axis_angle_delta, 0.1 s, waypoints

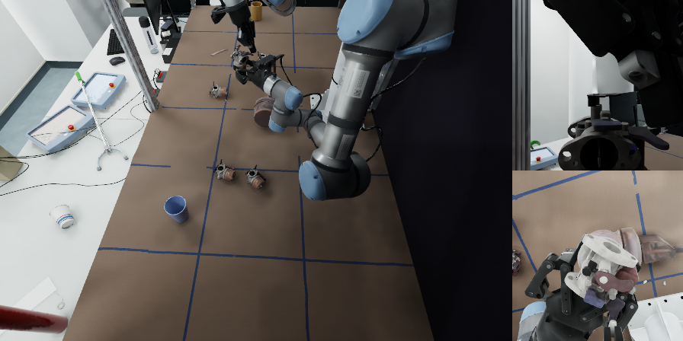R 427 110 424, -33 10 -94, -27 -96 -1, 7. L 479 96 347, 70 -71 0, -71 -70 0, 66. Camera 364 1093 1017, 3 -56 -83, -100 -4 -1

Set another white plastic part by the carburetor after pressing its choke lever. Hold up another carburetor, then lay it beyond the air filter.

right position: -0.3 -0.1 -0.4; rotation: -0.11 -0.24 0.96 0.6; gripper: 0.0
left position: 0.0 -0.1 0.0; rotation: 0.58 0.71 -0.39 0.7; gripper: 2.6
